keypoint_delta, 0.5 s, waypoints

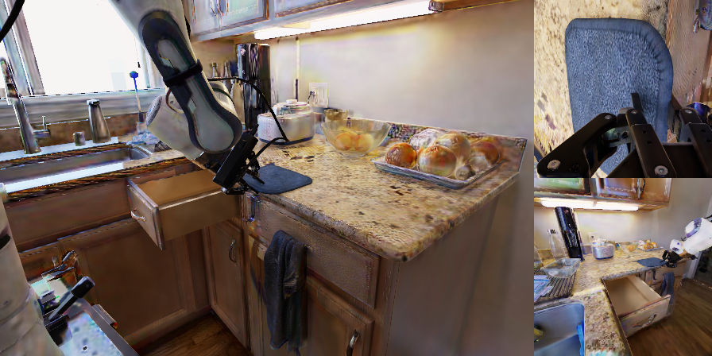R -38 305 781, 57 69 45, -54 73 -42, 26. Camera 316, -1 34 94, 100 3 0

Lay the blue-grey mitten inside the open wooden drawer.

R494431495480526486508487507
